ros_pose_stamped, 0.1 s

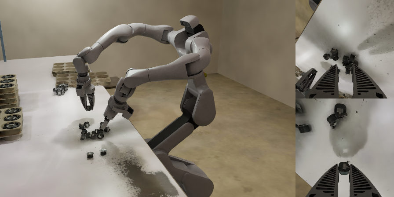R 418 -223 73, -13 -21 -97, 84 -54 0, 33. L 397 99 93, 21 -59 -78, 54 73 -41, 45. Base. Camera 746 1665 820, -34 -88 -34, -93 36 0
right_pose: {position: {x: 0.4183, y: -0.2229, z: 0.0734}, orientation: {x: 0.872, y: 0.473, z: -0.108, w: 0.061}}
right_gripper: {position: 0.0331}
left_pose: {position: {x: 0.3970, y: 0.0991, z: 0.0935}, orientation: {x: 0.241, y: 0.911, z: -0.276, w: 0.187}}
left_gripper: {position: 0.0446}
base: {forward: 0.0000, left: 0.0000, turn_left: 0.000}

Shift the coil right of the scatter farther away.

right_pose: {position: {x: 0.4179, y: -0.2229, z: 0.0738}, orientation: {x: 0.872, y: 0.473, z: -0.108, w: 0.061}}
right_gripper: {position: 0.0185}
left_pose: {position: {x: 0.3958, y: 0.0919, z: 0.0953}, orientation: {x: 0.279, y: 0.903, z: -0.266, w: 0.192}}
left_gripper: {position: 0.0453}
base: {forward: -0.0001, left: 0.0000, turn_left: 0.000}
